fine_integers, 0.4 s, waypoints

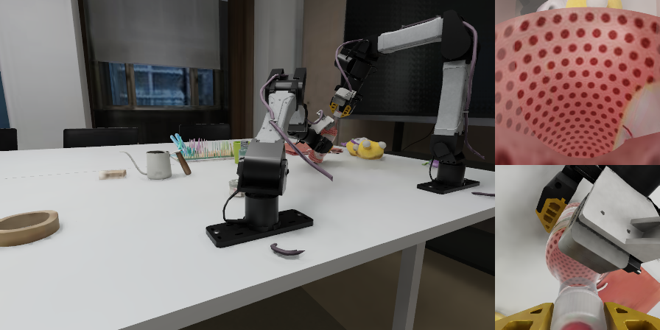R 366 -230 207, 42 14 -90, 71 57 41, 28. L 422 -217 87, 15 -93 -34, -91 0 -41, 62. Camera -404 538 219, 88 -43 -21, -44 -90 0
36601,-23016,20698,12496,24900,4532,2799,42242,-21728,8667,13179,-17719,13774,6234

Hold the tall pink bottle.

36716,-22990,20037,22084,19034,6145,1738,42040,-21743,8757,12978,-17777,13717,5201
